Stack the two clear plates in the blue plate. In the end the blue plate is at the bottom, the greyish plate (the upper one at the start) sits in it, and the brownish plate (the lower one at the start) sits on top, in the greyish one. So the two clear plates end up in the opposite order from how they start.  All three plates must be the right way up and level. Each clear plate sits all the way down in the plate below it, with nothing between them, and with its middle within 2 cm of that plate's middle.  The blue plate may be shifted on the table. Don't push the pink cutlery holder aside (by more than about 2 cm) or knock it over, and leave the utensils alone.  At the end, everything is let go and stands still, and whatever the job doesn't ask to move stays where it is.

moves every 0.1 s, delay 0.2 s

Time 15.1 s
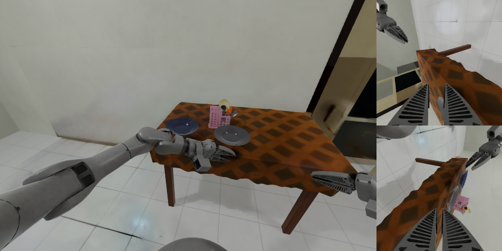C531 R626623358448546572453414521012e626561237 L550621387587542527453587516035e420561308 E500530

B519489514
B519489514
B519489514
B519489514
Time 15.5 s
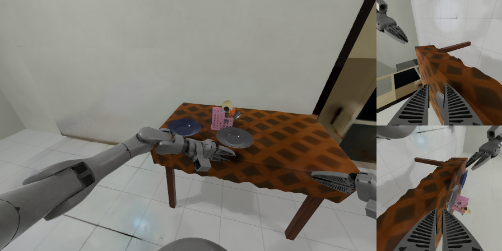C530 R630628363447546572453414520012e631565242 L553625391586542528453587516035e424566311 E500530

B520490514
B520490514
B520489514
B520489514
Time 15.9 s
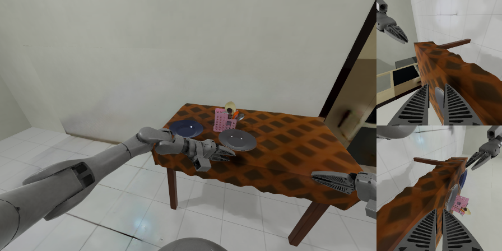C530 R627625358447546572453414520012e628562236 L551622386586542528453587516035e422563305 E500530

B519489514
B519489514
B519489514
B519489514
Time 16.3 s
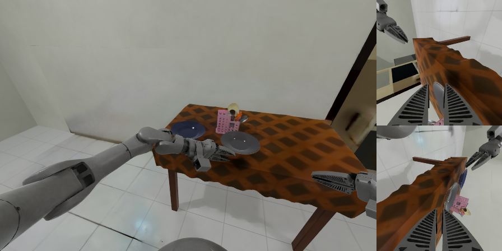C530 R629626362448546572453414521012e629564241 L553624391587542527453587516035e423564312 E500530

B520489514
B520489514
B520489514
B519489514
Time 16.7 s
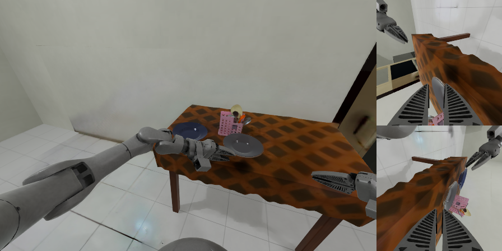C530 R631623361448546572453414521012e631561239 L555621389586542527453587516035e425561310 E500530

B519489514
B519489514
B519489514
B519489514
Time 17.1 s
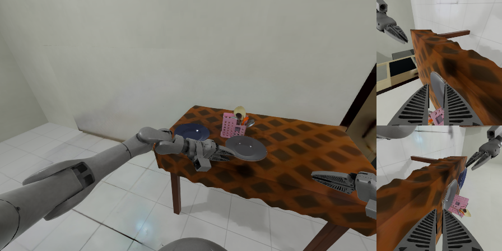C530 R630622363448546572453414521012e630560241 L554620391586542527453587516035e424560312 E500530

B519489514
B519489514
B519489514
B519489514
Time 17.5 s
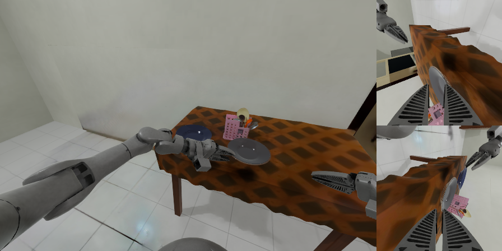C530 R628627362448546572453414521012e628564240 L552624390587542527453587516035e422565312 E500530

B520489514
B520489514
B520489514
B519489514
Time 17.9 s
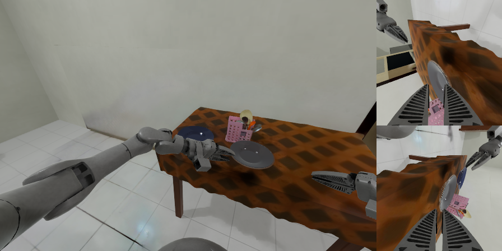C531 R630627362447546571453414520012e632565241 L554625390586542528453587516035e425565309 E500530

B519489514
B519489514
B519489514
B519489514
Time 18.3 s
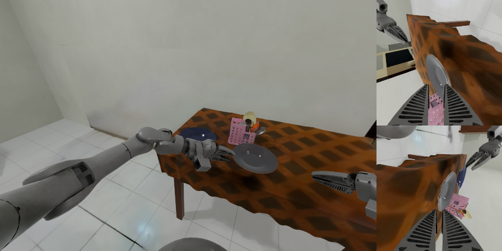C530 R627625361448546572453414521012e628563240 L551623389586542528453587516035e422563310 E500530

B519489514
B519489514
B519489514
B519489514
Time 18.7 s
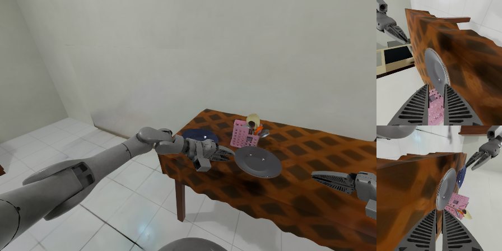C531 R631627363447546572453414520012e632565241 L554625391586542528453587516035e425565310 E500530

B519489514
B519489514
B519489514
B519489514
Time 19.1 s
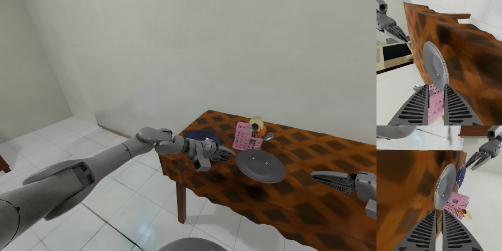C530 R630626362447546571453414520012e632563241 L554623390586542528453587516035e425564309 E500530

B519490514
B519490514
B519490514
B520490514
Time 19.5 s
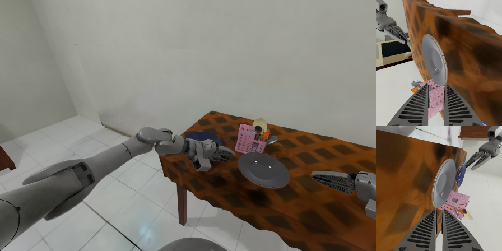C531 R628627361448546572453414521012e629565240 L552625390586542527453587516035e423565310 E500530

B515492510
B511495506
B507497503
hold
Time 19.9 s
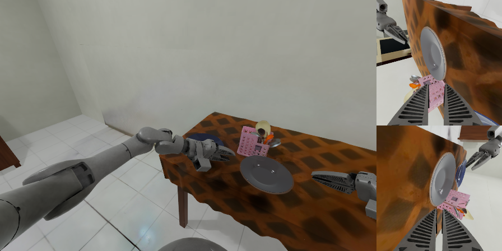C531 R629627358449546572453414521012e628565236 L554625387587542527453587517035e423565309 E500530

hold
hold
hold
hold
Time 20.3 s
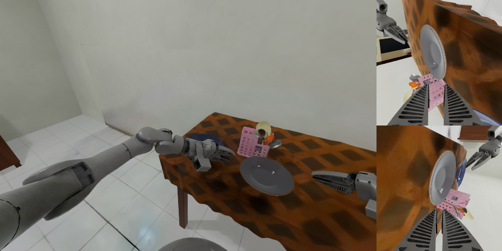C531 R626625358449546572453414521012e625563237 L550622387587542527453587517035e420563309 E500530

R500504502 L503503500
R500508504 L506506501
R499515508 L511512502
R498517512 L515515502
R496517515 L519516501
R494516516502500501500 L521515500
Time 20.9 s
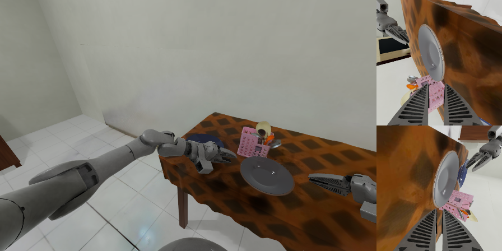C531 R625631360448547572453414522012e624565240 L554627387587542527453587516035e424564310 E500530

R493512513e491516513 L519511499
R494507512 L516507498
R494504507 L510504499
R496506503 L507502499
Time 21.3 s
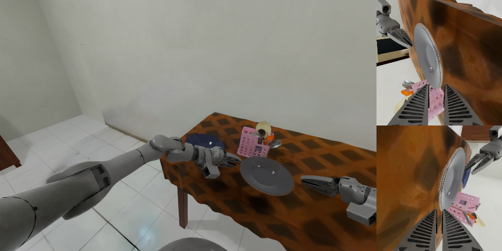C531 R622637365448545572454414520012e622570245 L561633387587542527453587516035e430565311 E500530

R498505500 L503501500
R499503499
R499503499
R500503499
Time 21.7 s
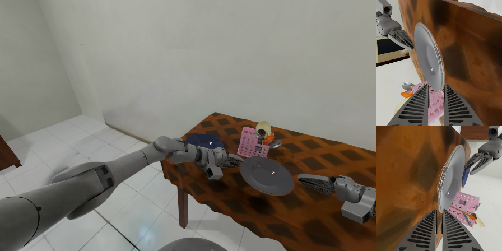C531 R621638366448545573454413520012e621571246 L563633386587542527453587517035e431565312 E500530

R500502499
R500502499
R500502499
R500502499
R500502499
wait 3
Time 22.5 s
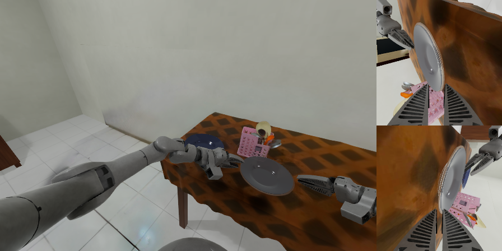C531 R621638365448545572454414521012e620571246 L563633386587542527453587516035e432565312 E500530

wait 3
R496501501 L501500500
R493503501 L502500499
R491504502 L503500499
R492503503 L503500499499501500500
R495500503 L502500499
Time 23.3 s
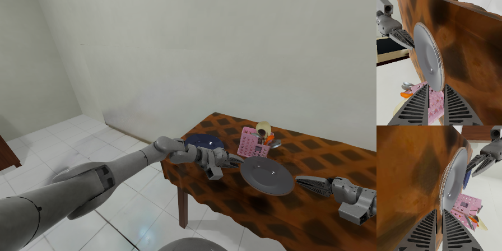C531 R619641366448546572453414521012e620572245 L563633386587542527453587517035e432565312 E500530

R497499502
R496500503 L501499498
R496501503 L501500498
R495502503
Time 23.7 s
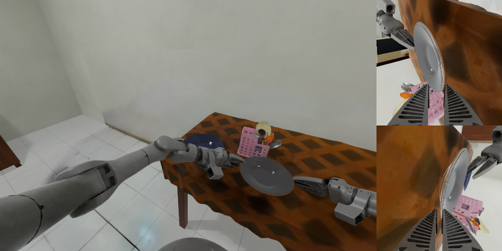C531 R617642366448546572453414521012e619573245 L563633387587542526453587516035e433565312 E500530

R494504503
R492506503
R494505502
R494504502
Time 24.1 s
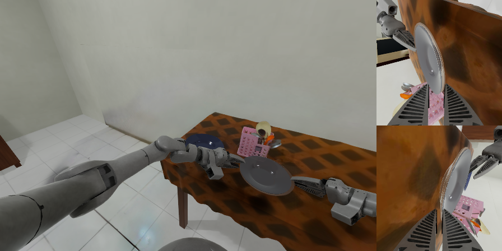C531 R615643367448545573454414520012e618574245 L564634386587542526453587516035e433565312 E500530

R493505502
R493505501
R495504500
R495504500
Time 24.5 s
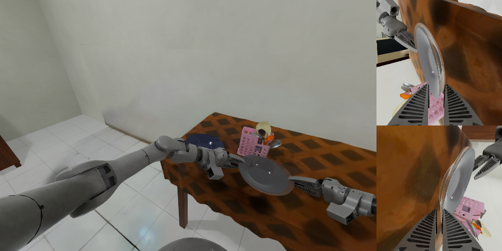C531 R613644368448545573454414520012e618575245 L564634386587542526453587516035e433565312 E500530

R494504500
R493504500
R493504501
R496504500
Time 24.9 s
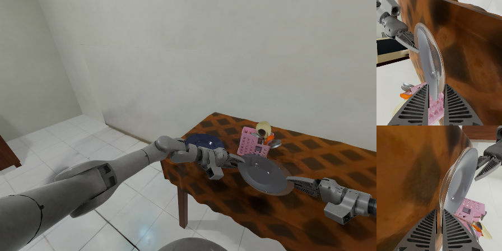C531 R612645369448545573454414520012e617576245 L564634386587542526453587516035e433565312 E500530

R498503499
R498502499
R499502498
R499502498
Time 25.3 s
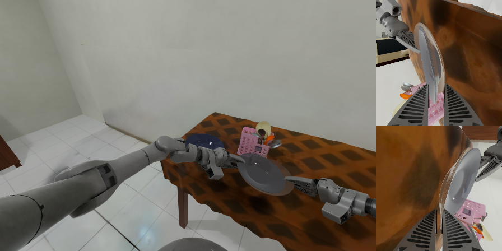C531 R611645369448545573454414520012e617577245 L564634386587542526453587516035e432565312 E500530

R499502499
R499502499
R499501499
R499501499
hold
L496496501501499501488
L492493502502499503488
L494493501502499502482
L498496500502499502488
L499499500501499502483
L499499502500499501490
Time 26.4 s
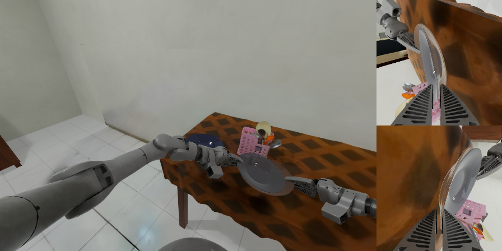C531 R611645369448545573454414520012e617577245 L563632385585545527450585518009e430565311 E500530

L499498502500499499495
L500497502
L500497502
L500496502
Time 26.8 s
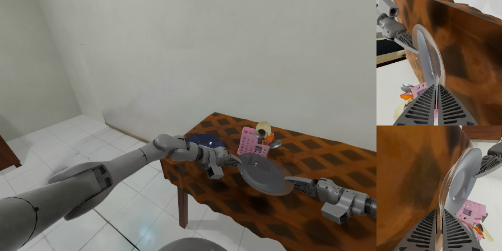C531 R611645369448545573454414520012e617577244 L562632386585545527449584518004e430565311 E500530

L500497502
R500498498 L499494502
R500495498501501501500 L498491502
R504494497501501502500 L496484501
R508494496502500504500 L494479501
R509492497502500504500 L491475500
R509491499502500504500 L488475499
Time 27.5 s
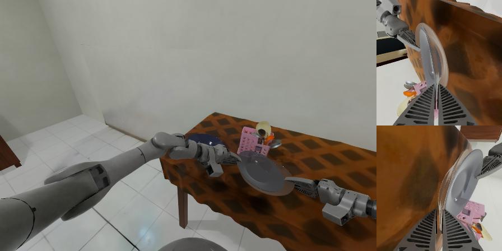C531 R611645367447543573457412520012e617577244 L561626386585544528450585518005e427565311 E500530

R506493500502500502488 L486478500
R504495503502500500488 L486483499
R503496503 L489490499
R503496503 L493493500
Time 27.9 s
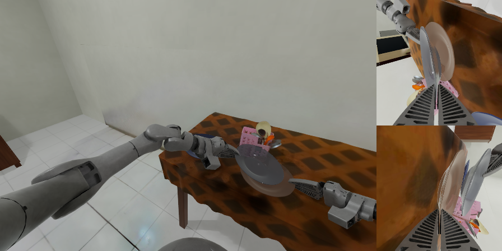C531 R612644366445540573460410519003e617576246 L556617386585544528450585518005e422563310 E500530

R502496503 L496497500
R502496503 L498498500
R501497502
R501497501
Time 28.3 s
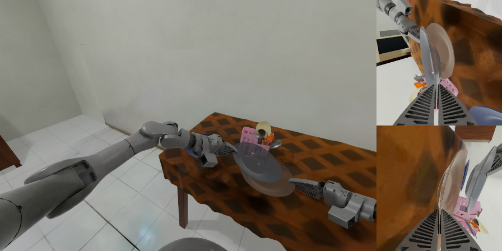C531 R613643367445540574460410518003e617576246 L555616386585545528450585518005e420562309 E500530

R500497501
R500498501
hold
R500498501
hold
L494500500
L487501501499500499495
L475502504499499498495
L467504505498498497495
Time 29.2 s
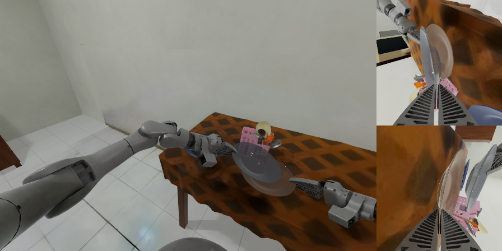C531 R613643367445540574459410518003e617576246 L552615386585544528450585518005e418562308 E500530

L456506508498495497495
L450507510497493496495
L448509513497491496495
L448510515498489496495
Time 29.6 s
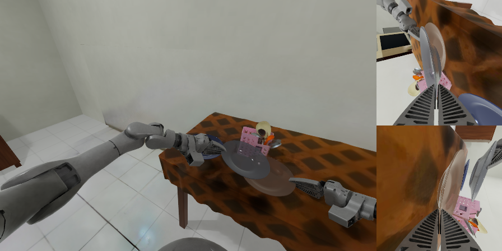C531 R613643367445539574459410518003e617576246 L537615390586541532453588513005e410562304 E500530

R497497498 L450510519498487495495
R494495497 L450512521498486495495
R488490495 L454515525498485495495
R482489493498500500497 L457516528498484495495
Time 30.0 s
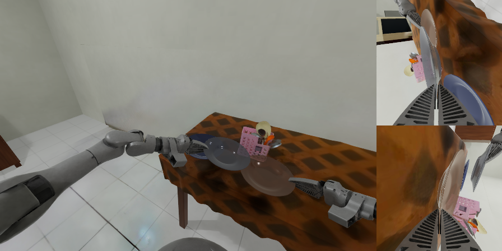C531 R612641367445539574460410517003e617576244 L517617398582536545458591504005e402563296 E500530

R472487492 L463518534498485497495
R464487492 L467519538499486499495
R463488495498500500497 L478517539499489499495
R467491498 L487517537500492500495
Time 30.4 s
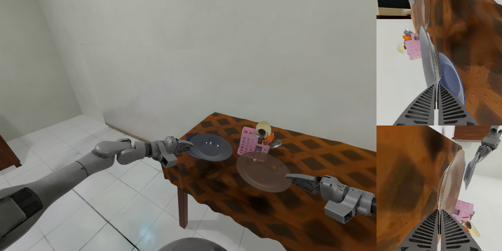C531 R603634367445540574459411518003e617575236 L501624412572534560462592493005e401565293 E500530

R475493501 L495515530500496500495
R481493503 L500510524
R489495503 L502506515
R494496503 L503504509
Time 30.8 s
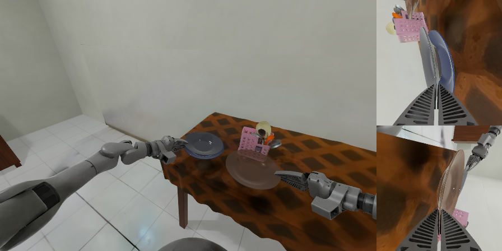C531 R592631367445542573459411520003e616576230 L497630424568534565464593489005e406566298 E500530

R498498501 L503502503
L502502500
L502502499
L502502499
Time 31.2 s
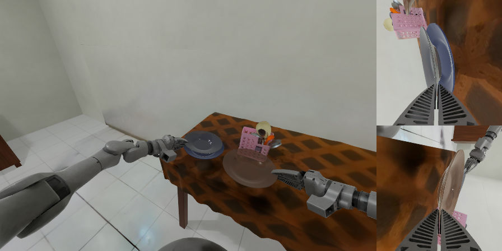C531 R590631368445541573459411520003e615576230 L497630427568534566464593490005e409565301 E500530

L502502498
L502502498
L502502499
L501501499
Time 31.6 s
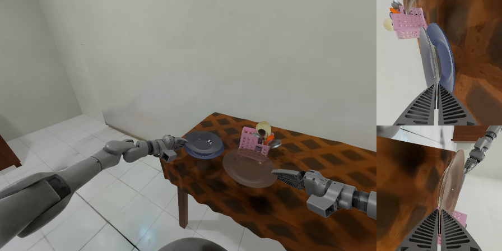C531 R590631367446541573459411520003e615576229 L497631427568534565464593490005e410565301 E500530

hold
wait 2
L501501501
L503503502
L503503501
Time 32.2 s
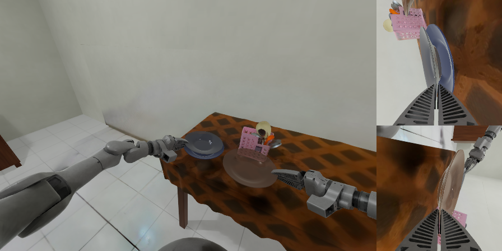C531 R590630367446541573459411520003e615576229 L498631427568534565464593490005e410565302 E500530

L503502501
L502504502
L502504502
L502503502
